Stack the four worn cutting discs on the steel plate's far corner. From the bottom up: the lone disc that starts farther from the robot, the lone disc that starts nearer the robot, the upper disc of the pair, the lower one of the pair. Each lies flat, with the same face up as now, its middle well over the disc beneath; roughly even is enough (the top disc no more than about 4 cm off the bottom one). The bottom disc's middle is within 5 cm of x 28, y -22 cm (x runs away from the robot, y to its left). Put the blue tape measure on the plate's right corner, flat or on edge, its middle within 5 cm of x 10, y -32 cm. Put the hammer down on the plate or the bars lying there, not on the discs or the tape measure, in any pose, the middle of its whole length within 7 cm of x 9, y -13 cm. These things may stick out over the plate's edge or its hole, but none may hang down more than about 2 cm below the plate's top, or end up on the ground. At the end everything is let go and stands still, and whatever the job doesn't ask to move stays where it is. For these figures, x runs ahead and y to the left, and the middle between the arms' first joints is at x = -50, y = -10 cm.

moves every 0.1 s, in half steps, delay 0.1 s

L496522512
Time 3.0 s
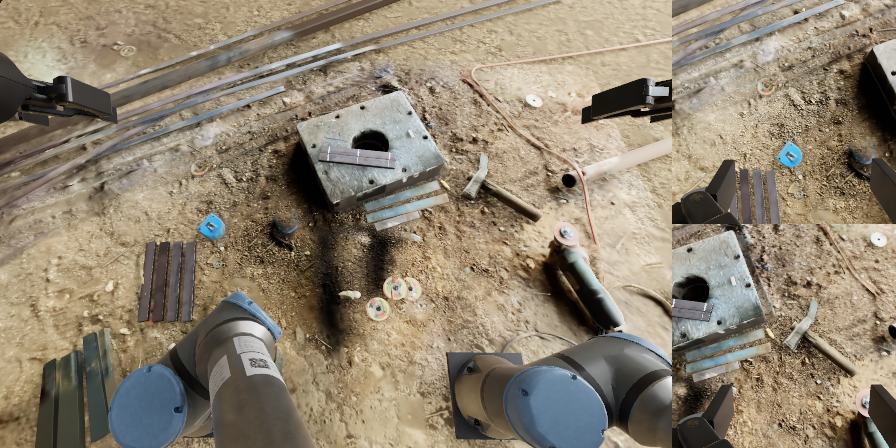C567 R594585327499589546600499503087 L412587328500589545600499504087

L492544527498502501500
L484586552492506501500
L480610567488512503500
L476632579484518502500
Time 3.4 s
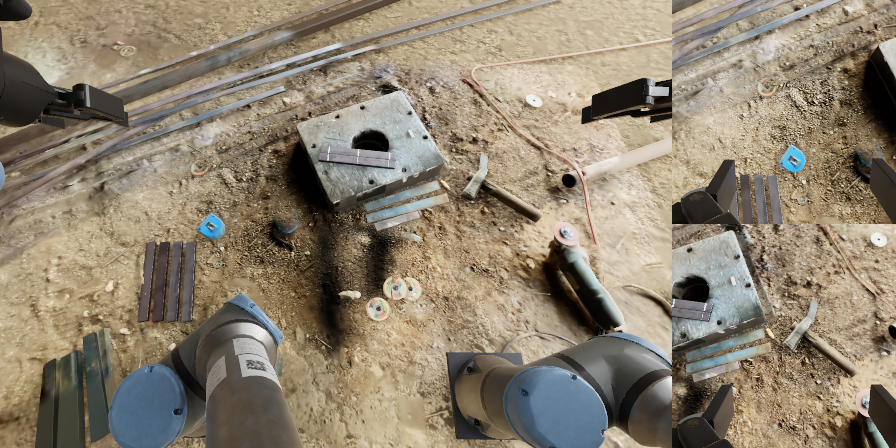C567 R594585327499589546600499503087 L410599335500591542600499501087

L474634580483520505500
L474636580478522505500
L476636579476524505500
L476634579474526506500
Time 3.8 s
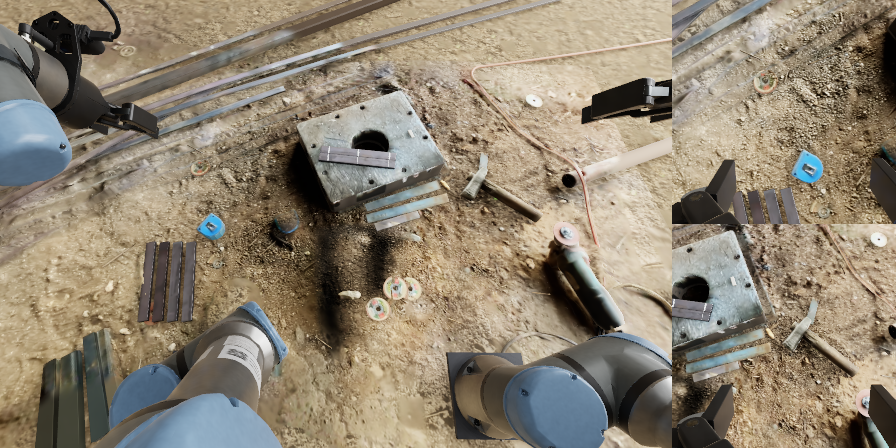C567 R594585327499589546600499503087 L405624349503595530599501487087

L475632581474526506500
L473634582474526506500
L472634580476526505500
L474636580477524507500
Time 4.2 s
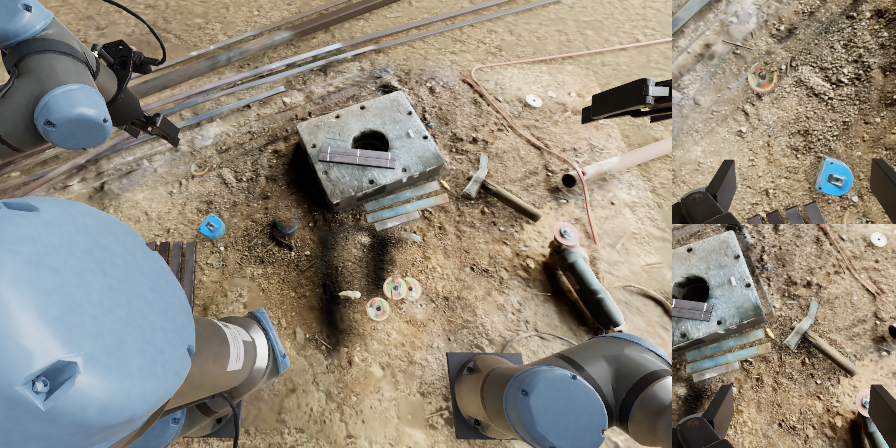C567 R594585327499589546600499503087 L401645362503599515596501473087

L475636577479522506500
L476638574481518506500
L477640570484516502500
L480640562490510502500
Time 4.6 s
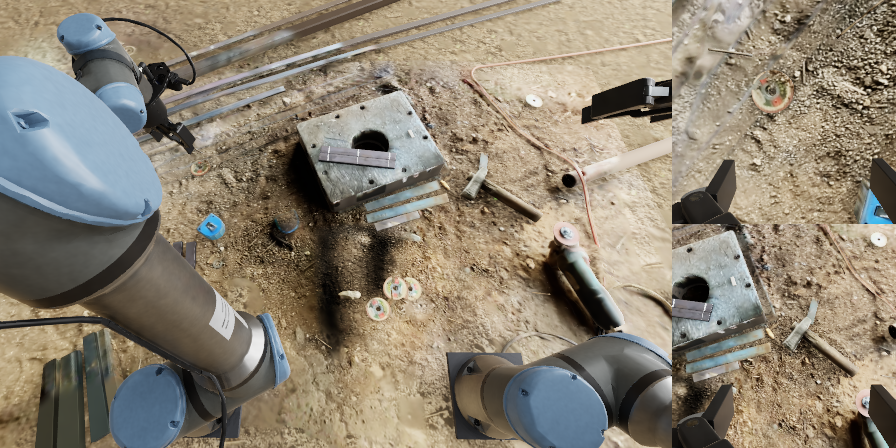C567 R594585327499589546600499503087 L397670376501600502592500460087

L481640555496506502500
L488614535
L493586520
L499542507
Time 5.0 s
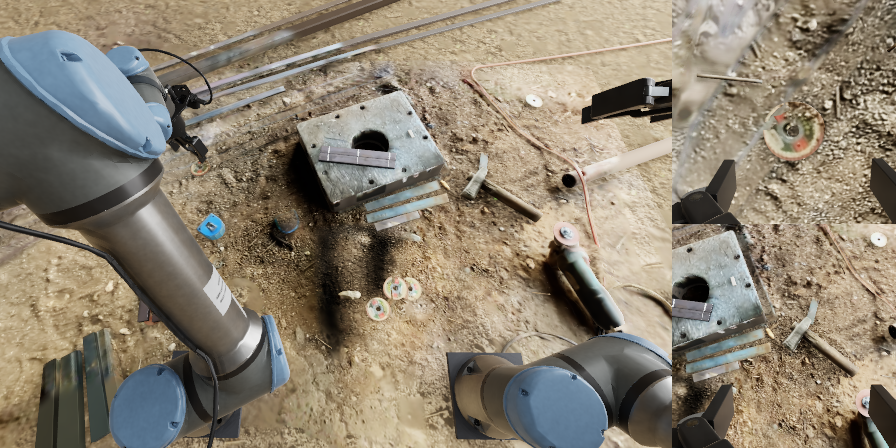C567 R594585327499589546600499503087 L394694384500600499590500457087

L499518503
hold
hold
L499518503498500496500
L497534508498500494500
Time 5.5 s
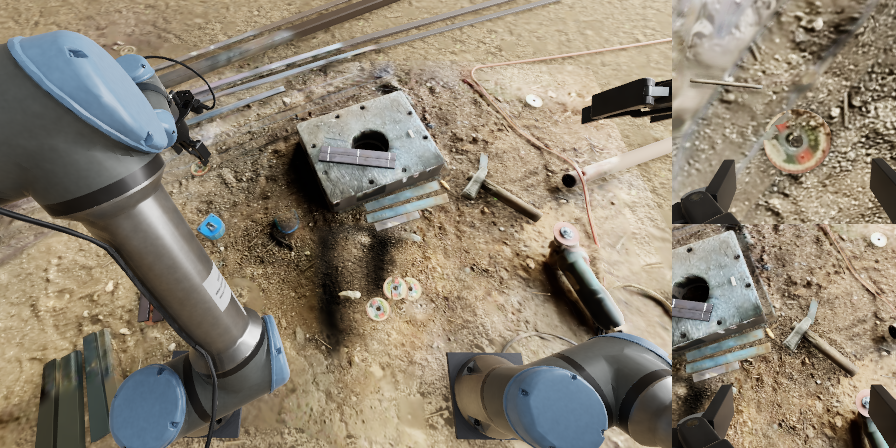C567 R594585327499589546600499503087 L394697385500600499590499457087

L497546508497500493500
L499542507
L499534503
L499528503
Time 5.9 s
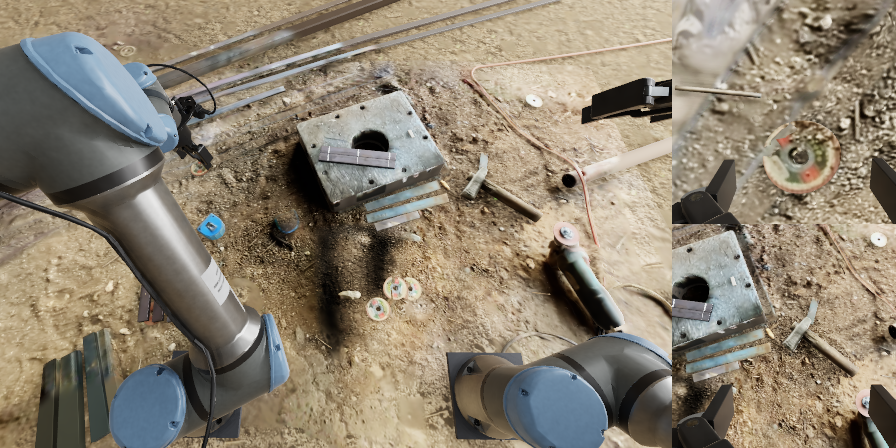C567 R594585327499589546600499503087 L394704386503600498590496457087

L501520502
L500516500
L502508499
L502504499
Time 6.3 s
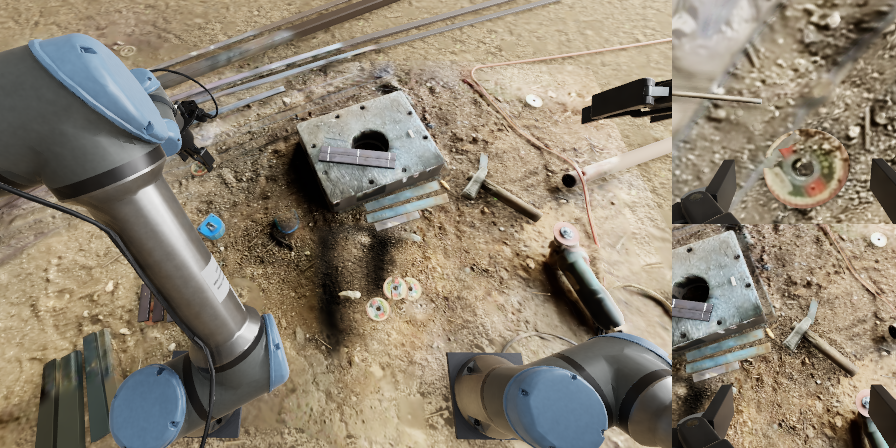C567 R594585327499589546600499503087 L393707386503600498590496457087

hold
hold
hold
L500502500497500499469
L500502500497500499469
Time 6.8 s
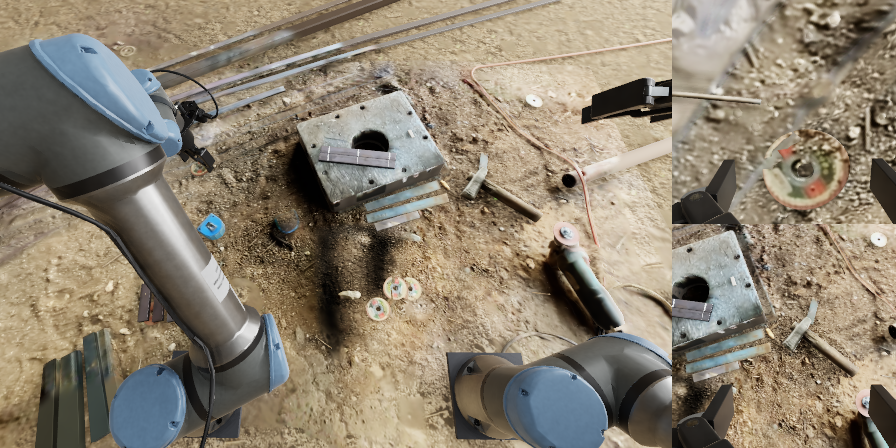C567 R594585327499589546600499503087 L394707386504600497590496457086

L500500500500500500471
L500498500500500500488
hold
hold
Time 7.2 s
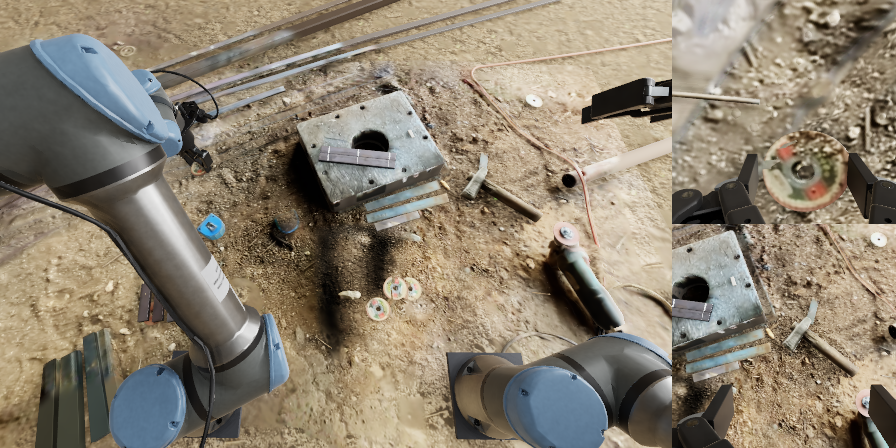C567 R594585327499589546600499503087 L394707386504600497590495457060

hold
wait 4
L500476500
L500450500
L499428503503500501489
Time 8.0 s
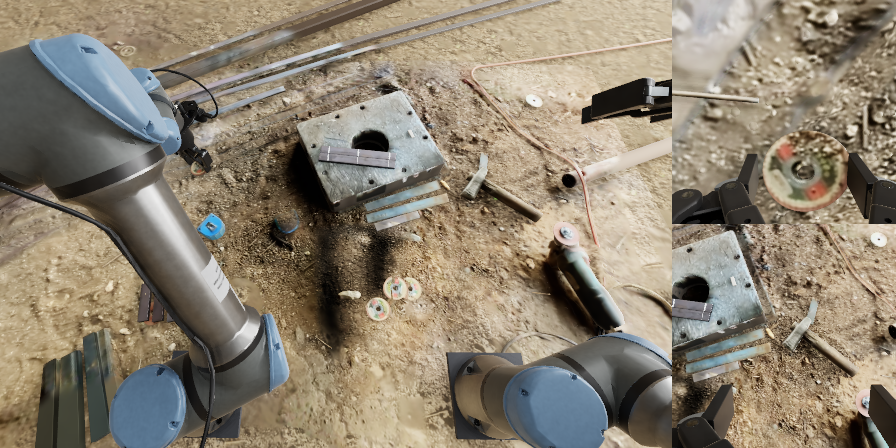C567 R594585327499589546600499503087 L394704385504600496590495457060

L499426503
L499452503
L500478500
L499496503
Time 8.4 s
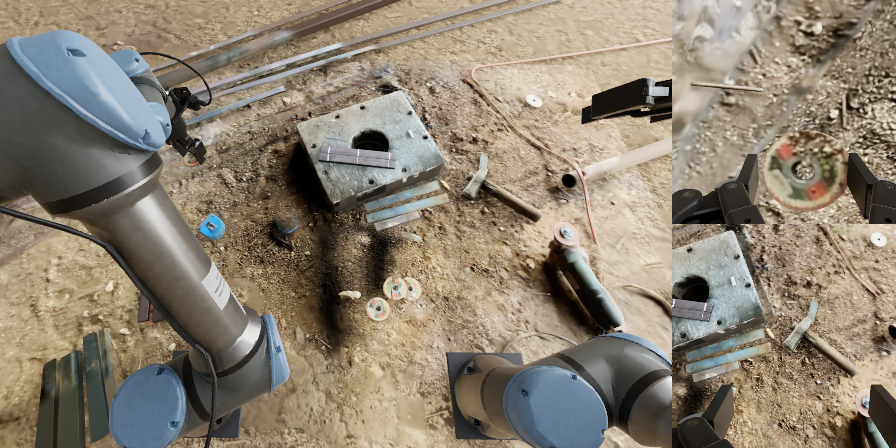C567 R594585327499589546600499503087 L394695386504600497590495457060

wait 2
L501474502
L505450502
L532412511
L559392517
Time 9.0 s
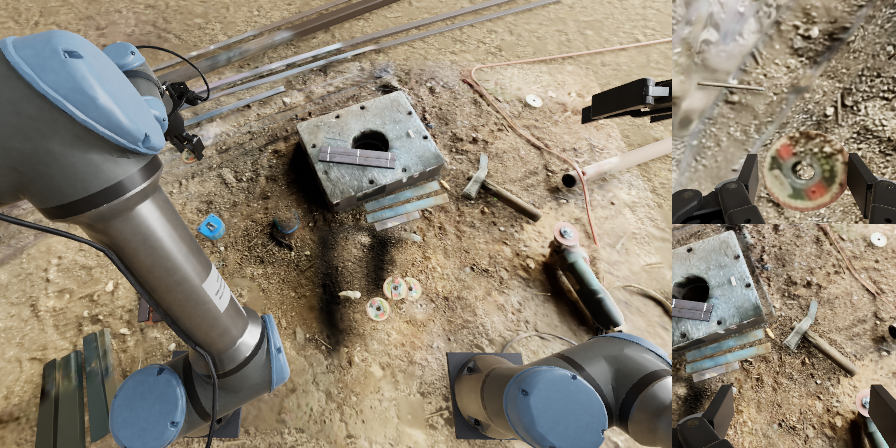C567 R594585327499589546600499503087 L395688386504600497590495457060

L598400529
L619422533
L640454540
L644466541
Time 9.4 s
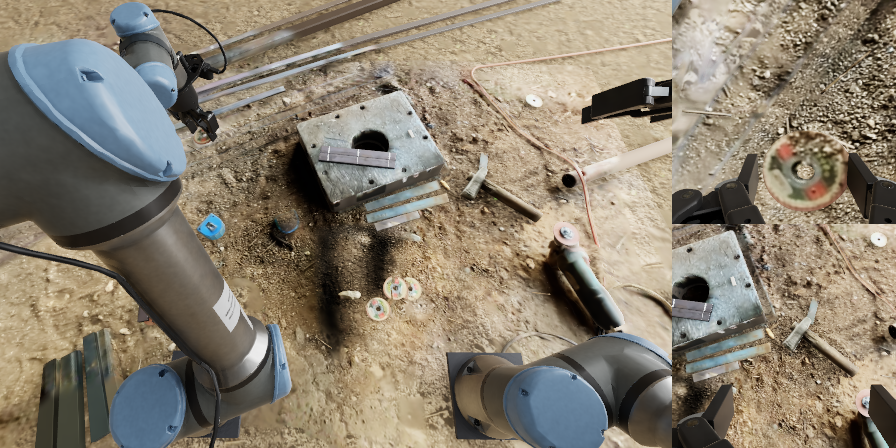C567 R594585327499589546600499503087 L412674391504600497590496457060

L648486541501500502490
L650496540
L649502543
L647502542501500502490
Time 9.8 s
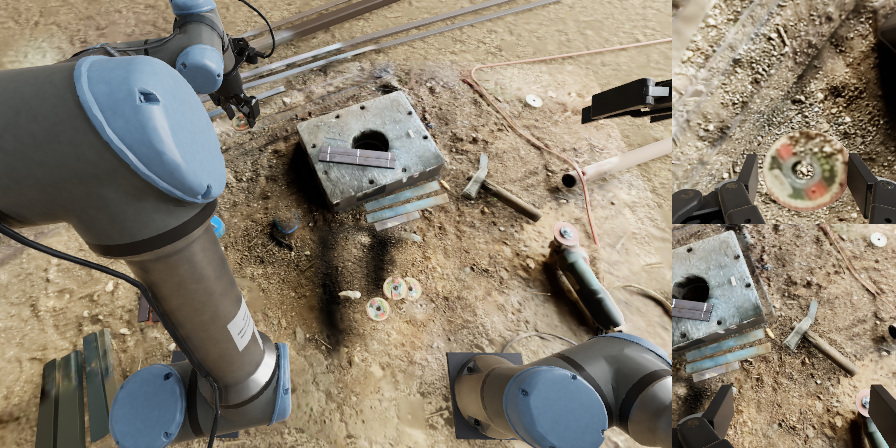C567 R594585327499589546600499503087 L442670400503600498590497457060

L648504541
L648504539
L648504541501498502490
L648504541
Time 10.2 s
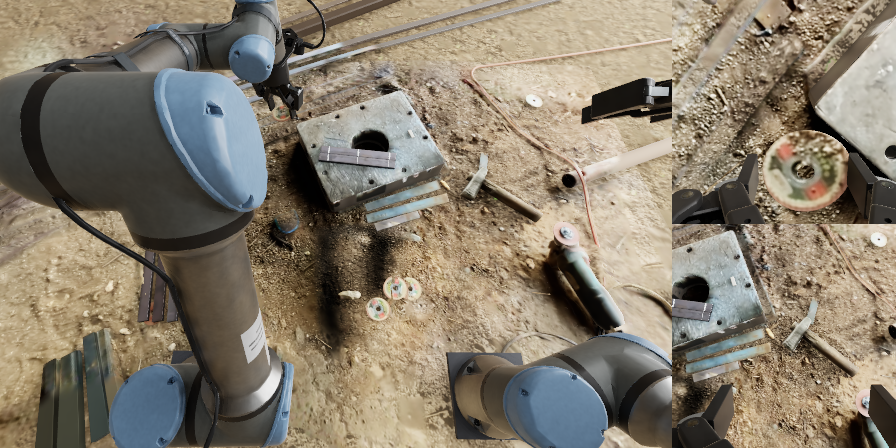C567 R594585327499589546600499503087 L466670406502600499590497457060

L648504541
L648504541501500502490
L648504541
L648508541
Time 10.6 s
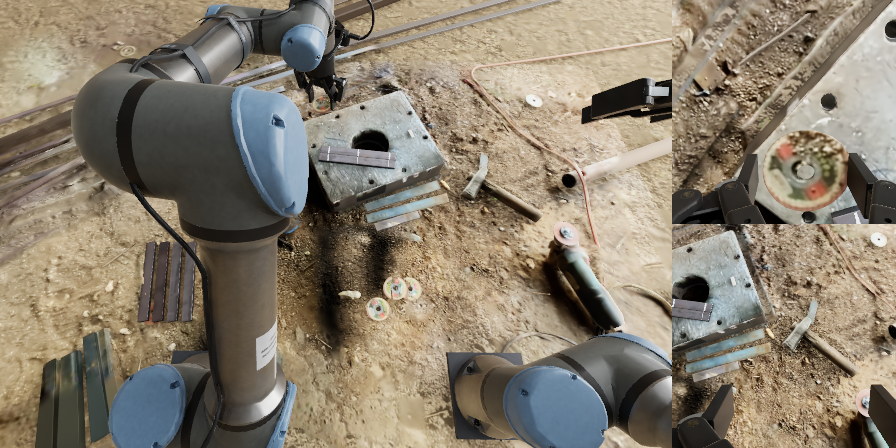C567 R594585327499589546600499503087 L496670415501600500591499458060

L647516542
L646524540
L629534536
L614544531
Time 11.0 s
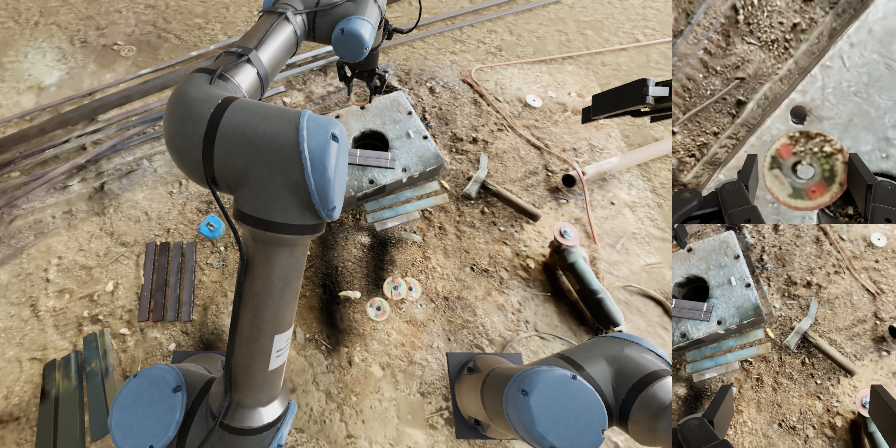C567 R594585327499589546600499503087 L522673422501600500591499458060

L577550520
L554548515
L524544505
L515538505
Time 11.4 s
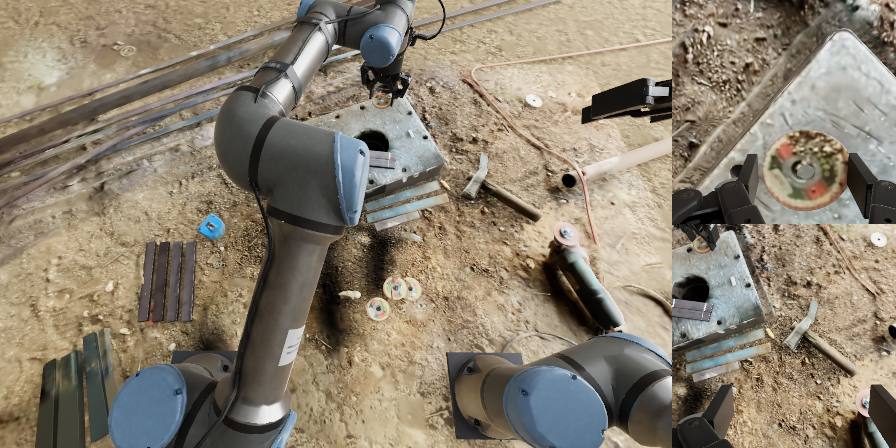C567 R594585327499589546600499503087 L534681426501600500591499458060

L504530500
L503522501
L500514500501500502527
L499512498501500502527
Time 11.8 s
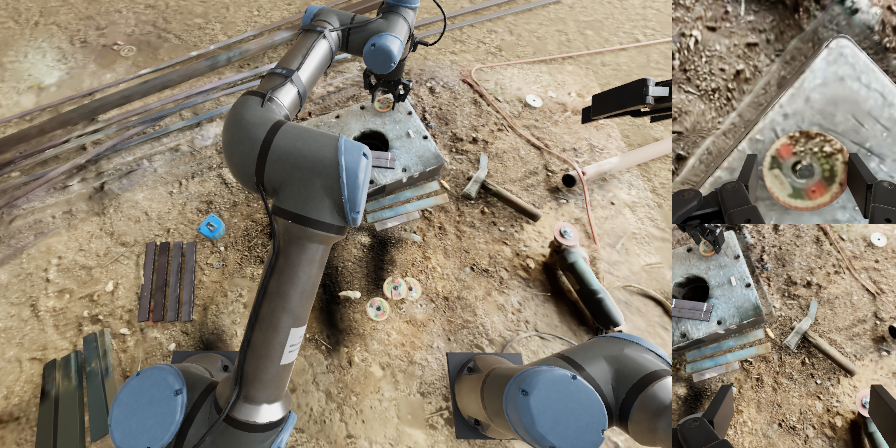C567 R594585327499589546600499503087 L535684426501600500591499458060

L499508498501500502527
L499504498498500501515
hold
hold
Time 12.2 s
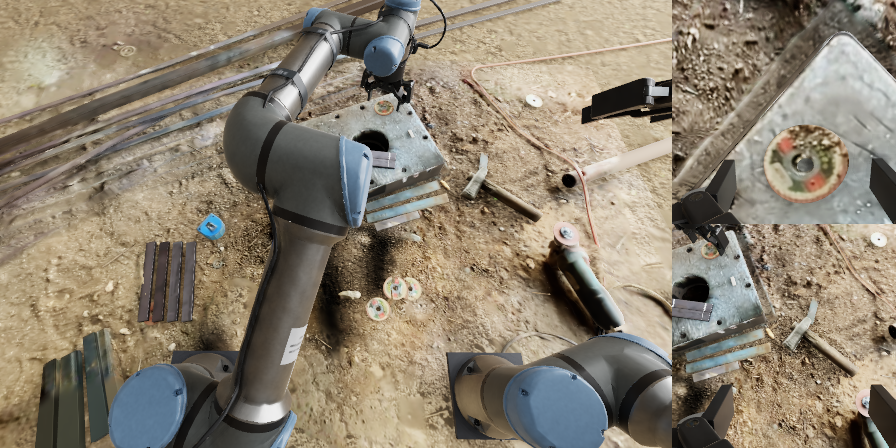C567 R594585327499589546600499503087 L535685426500600500591500458087

L500506500
hold
hold
hold
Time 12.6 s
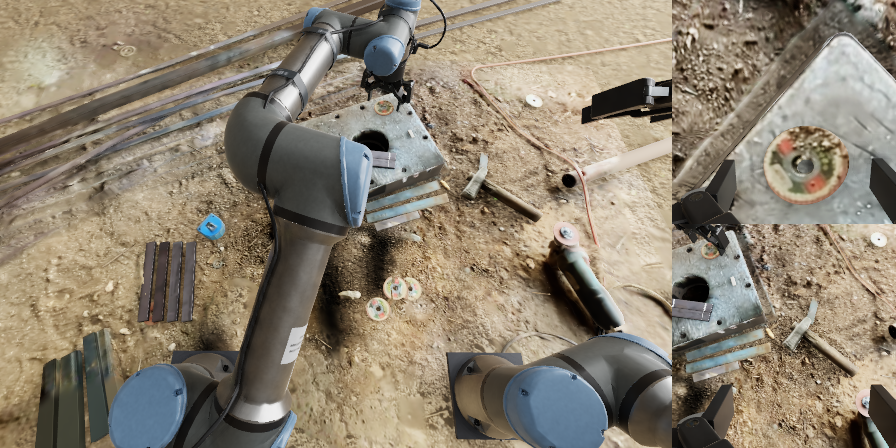C567 R594585327499589546600499503087 L535686426500600499591500458087

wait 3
L499476492
L498454484
L495432439
L495426403
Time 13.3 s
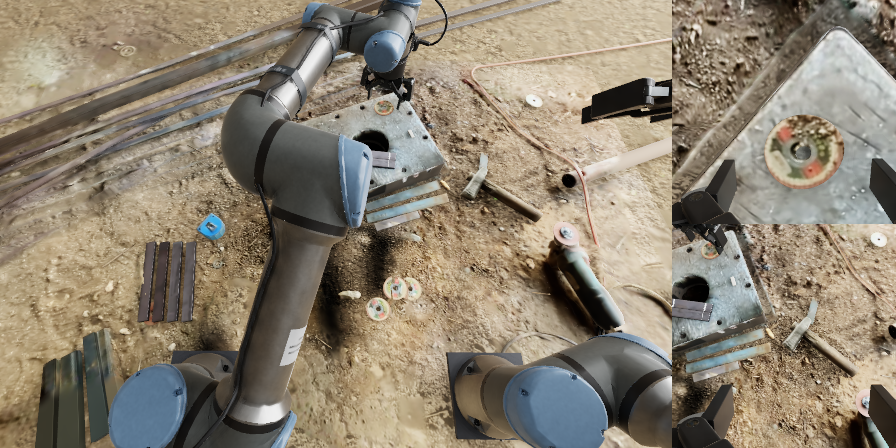C567 R594585327499589546600499503087 L534681424500600499591500458087

L494440362502496499500
L493456356502492499500
L491478346502488499500
L492482348502488499500
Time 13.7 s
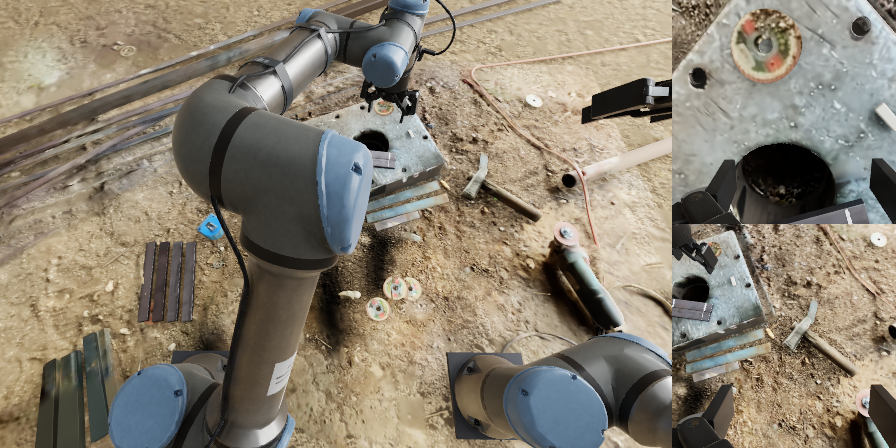C567 R594585327499589546600499503087 L533672400500600499592500460087

L490492344500486500500
L493492345500486500500
L491496346500486500500
L491496346502486499500
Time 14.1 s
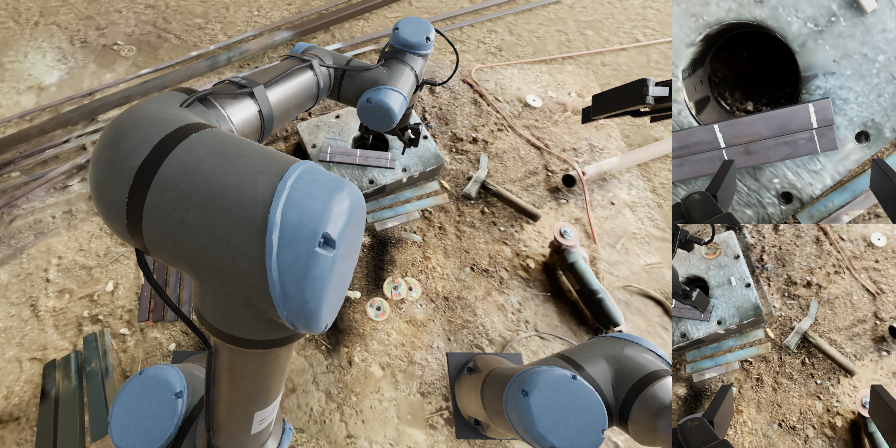C567 R594585327499589546600499503087 L531671372500600499595500468087

L490496344502486499500
L490496344500484500500
L490496344500484500500
L491496346500484500500
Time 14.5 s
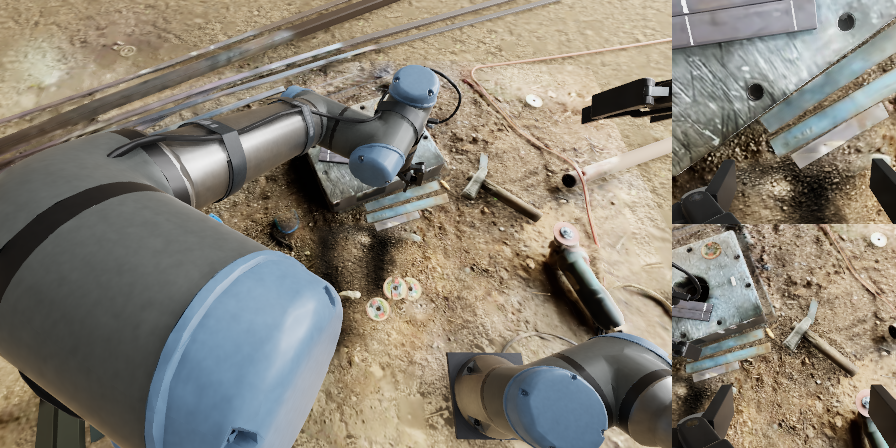C567 R594585327499589546600499503087 L529671341500600499598500479087

L491498346502486499500
L491496346502488499500
L490502344500490500500
L489506347500490500500
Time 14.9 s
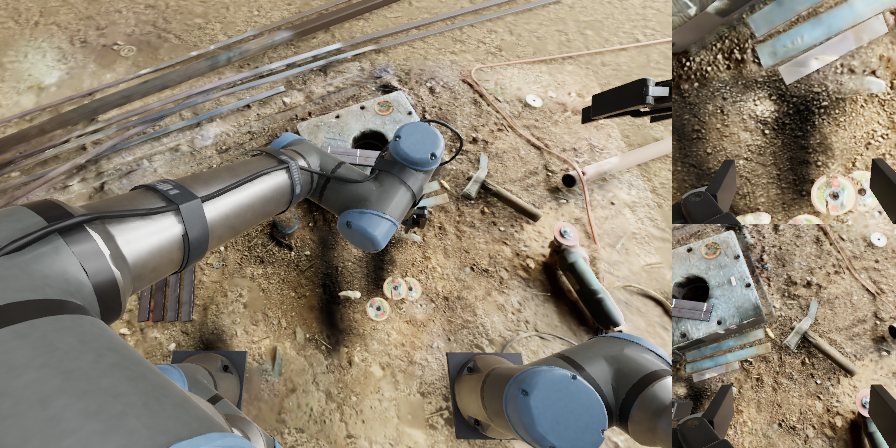C567 R594585327499589546600499503087 L528671313500600500599500487087

L490522349500492500500
L491534350502494499500
L492564369
L492584389
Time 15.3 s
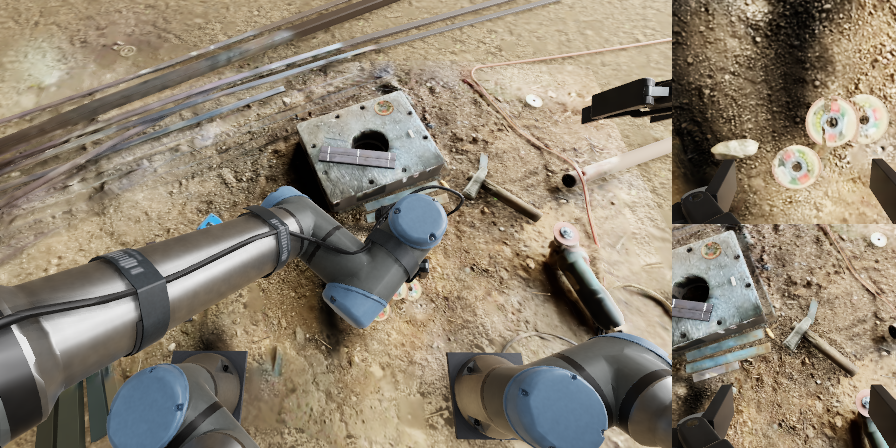C567 R594585327499589546600499503087 L526676289500600500600500490087

L493586436
L496574465
L500540494
L498518494
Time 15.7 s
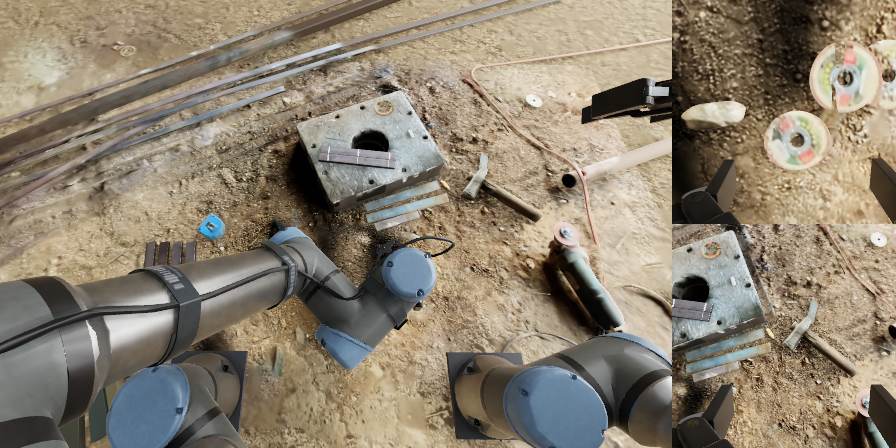C567 R594585327499589546600499503087 L525691278500600500600500491087

hold
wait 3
L499518503494500502500
L502536504491500504500
L502546504487500505500
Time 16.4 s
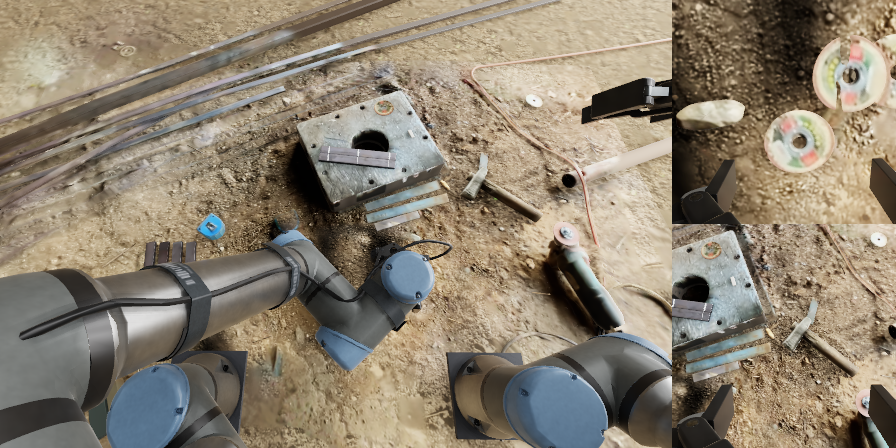C567 R594585327499589546600499503087 L525692278500600499600500491087

L501544502489500505500
L501534502494500502500
L500528500
L502518499
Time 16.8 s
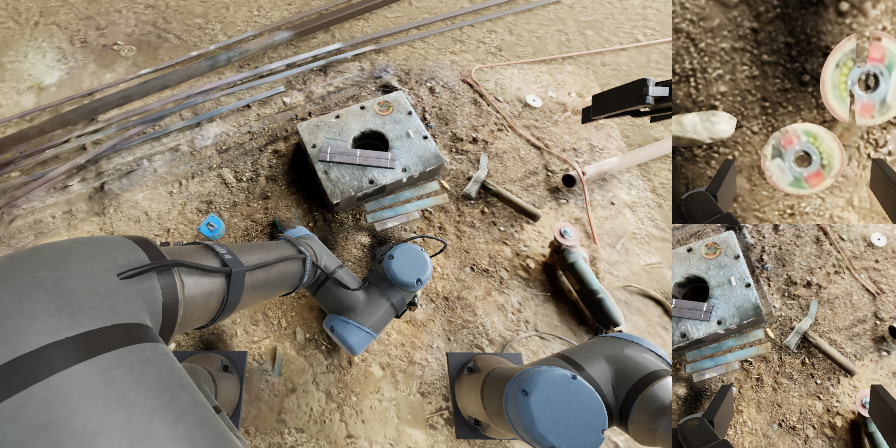C567 R594585327499589546600499503087 L525700278497600493600502491087

L499516498
L499510498
L499506498
hold
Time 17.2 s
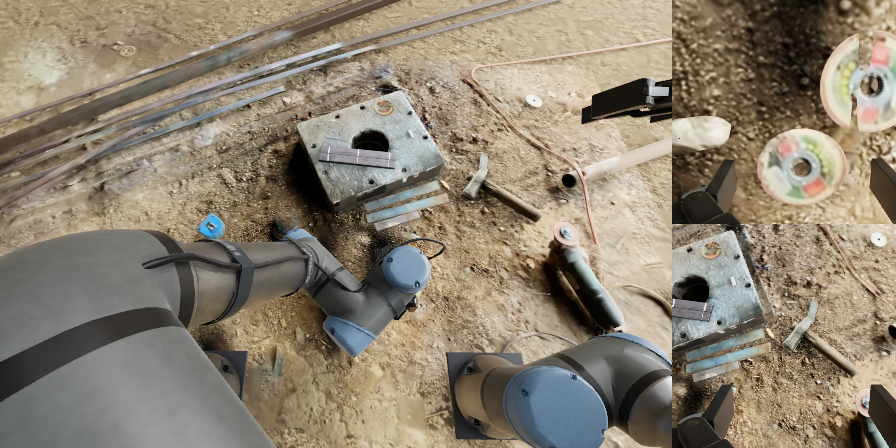C567 R594585327499589546600499503087 L525701278497600493600502491087

hold
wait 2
L500500500498500501470
L500500500498500501470
L500500500500500500471
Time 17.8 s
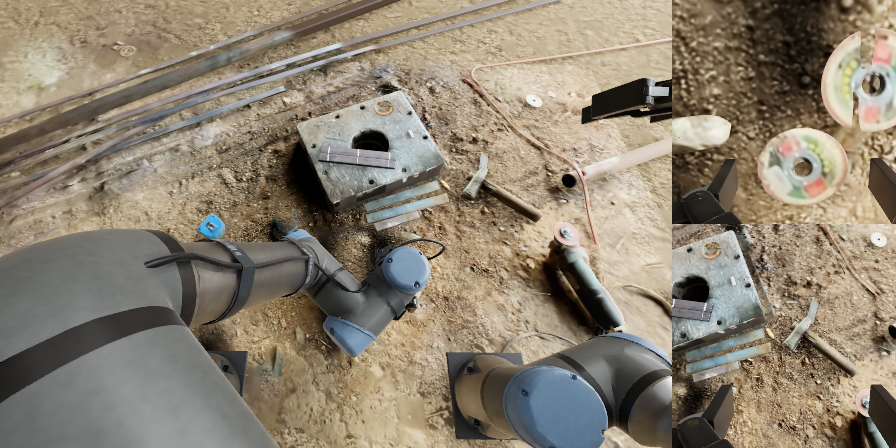C567 R594585327499589546600499503087 L525702278497600493600502491068

L500500500500500500489
hold
hold
hold
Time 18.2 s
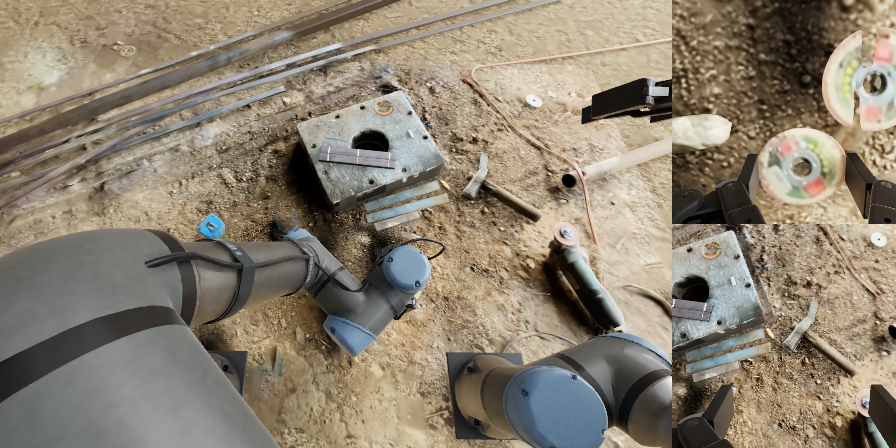C567 R594585327499589546600499503087 L525702278497600493600502491060

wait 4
L500474500
L500448500
L501428502502500499490
L501430502502500499490
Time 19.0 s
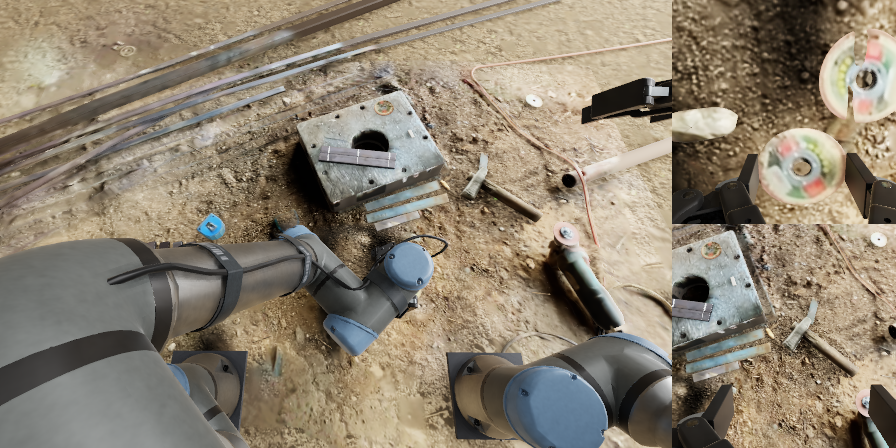C567 R594585327499589546600499503087 L525695278497600493600502491060

L500456500500500500490
L500482500
hold
hold
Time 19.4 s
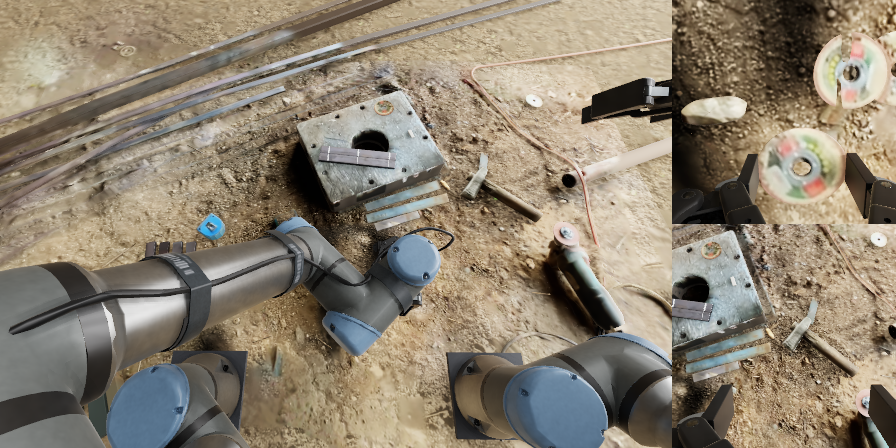C567 R594585327499589546600499503087 L525689278497600493600502491060

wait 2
L502476504
L501452508
L504422546
L505414580
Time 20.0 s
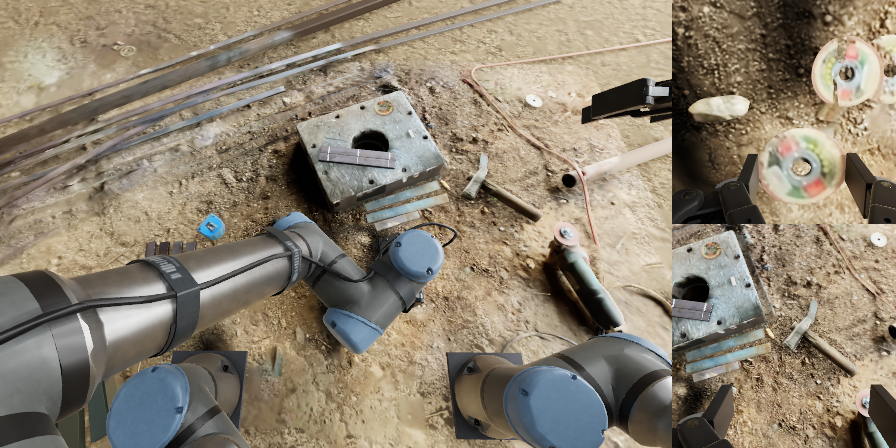C567 R594585327499589546600499503087 L525683280497600492600502490060

L507426623502500499490
L508446635
L507472650504500498490
L507482650
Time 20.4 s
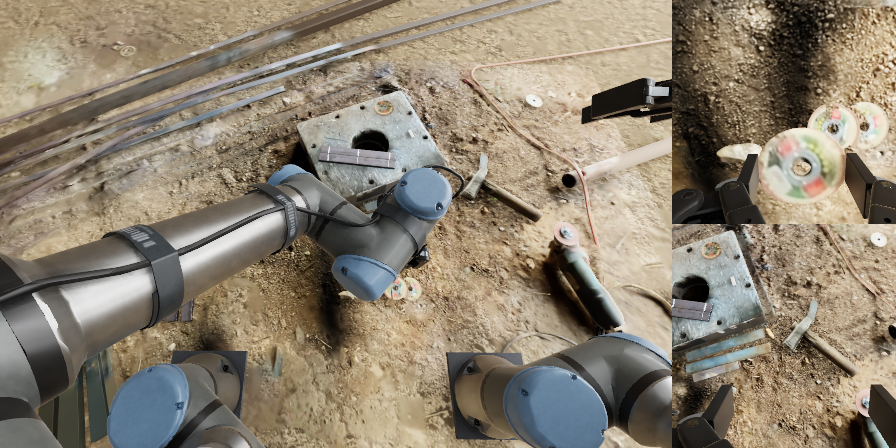C567 R594585327499589546600499503087 L527672300498600493600502490060

L507494650
L508498652502500499490
L508502652
L508502652504500498490
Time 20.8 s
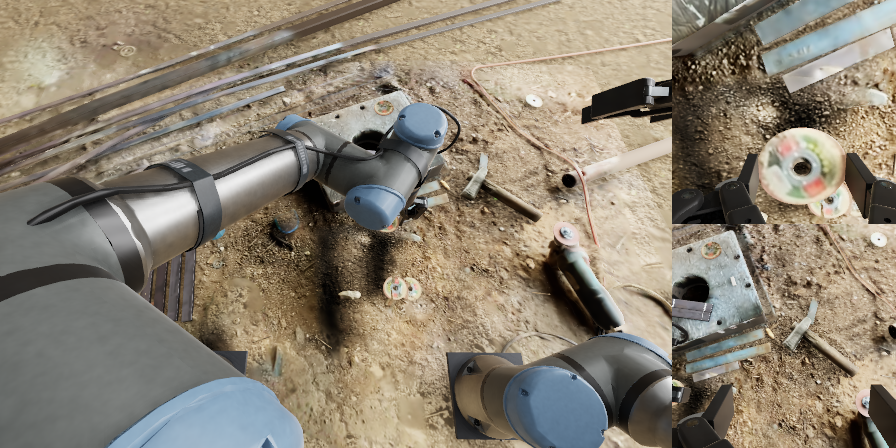C567 R594585327499589546600499503087 L529670328498600495600501491060

L508500652
L508502652504500498490
L508502652
L507502650504500498490
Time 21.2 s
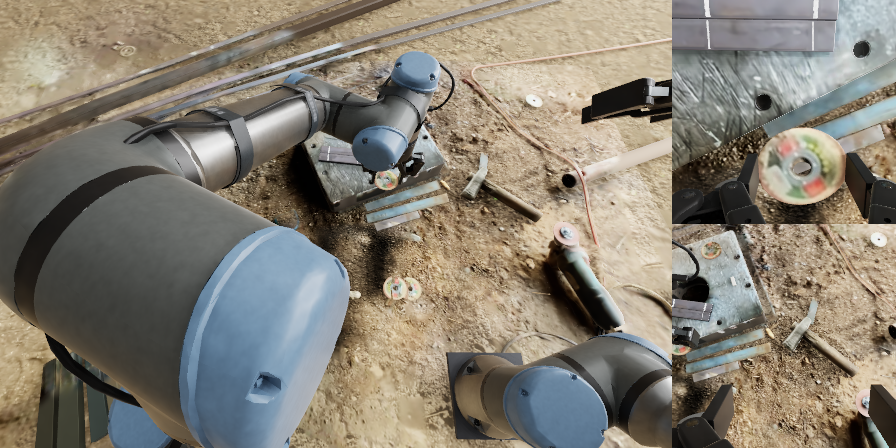C567 R594585327499589546600499503087 L531670359500600497600500491060

L508502652
L508502652504500500490
L508504652
L507506650
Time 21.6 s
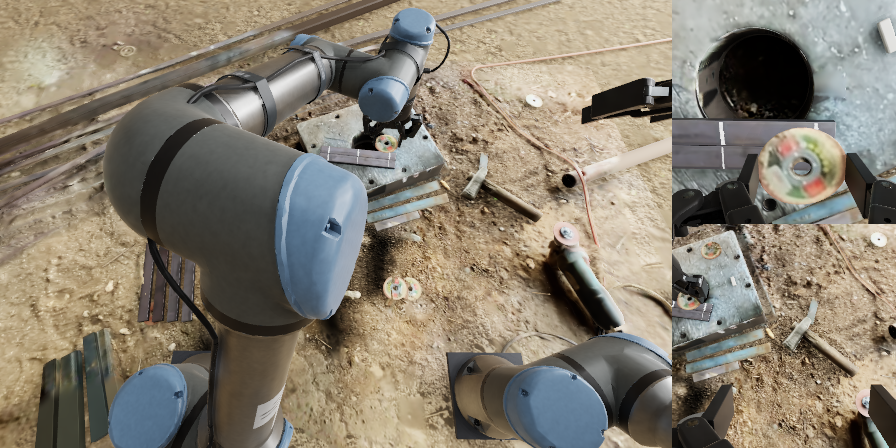C567 R594585327499589546600499503087 L532670387500600500600500491060

L507514650
L509520650
L506534631
L505542613
